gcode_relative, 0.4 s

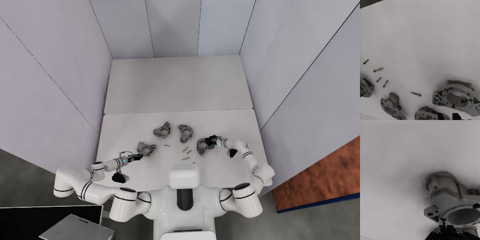R 455 -177 62, 45 50 -74, -74 67 0, 6. L 326 270 143, 47 -48 -74, 26 88 -40, 19. Camera -110 17 1386, 48 -1 -88, -3 -100 -1

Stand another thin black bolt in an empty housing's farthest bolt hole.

T1 G91 G1 X-0.4 Y0.5 Z-6.4 A0.0 B0.0 C0.0 S0.0
T2 G91 G1 X0.0 Y0.0 Z0.0 A0.0 B0.0 C0.0 S19.8
